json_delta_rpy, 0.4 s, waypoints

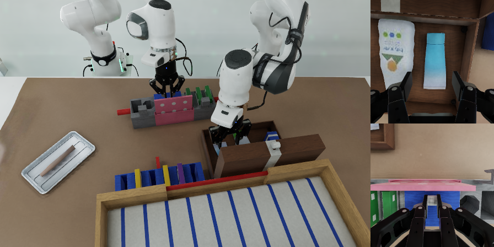R 373 -71 119, 26 4 -97, 17 -99 0, 18. L 570 143 93, 13 5 -99, 23 -97 -1, 62. Camera 1060 -13 860, -60 1 -80, 1 100 0

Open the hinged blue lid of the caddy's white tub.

{"right": {"grip": 0.00}, "left": {"position": {"x": 5.8, "y": -1.1, "z": -58.5}, "rotation": {"roll": -0.8, "pitch": -0.4, "yaw": 0.0}}}
